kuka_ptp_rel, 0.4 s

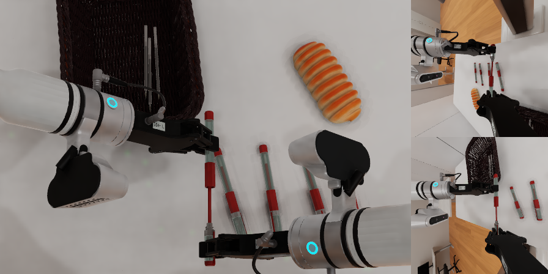R joints 31 79 -140 -109 83 39 47, 213 1 138, -1 71 -70, 2 -70 -71, 13. L joints -47 -86 -50 -71 71 -54 159, 349 11 139, 2 -71 -70, -4 70 -71, 12. Camera 150 -2 848, 28 2 -96, 2 -100 -1

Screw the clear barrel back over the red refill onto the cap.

R: GRIP(0.0)
L: PTP_REL {A1 5.11, A2 3.63, A3 3.33, A4 -13.76, A5 5.26, A6 5.90, A7 -8.13}
L: GRIP(0.0)
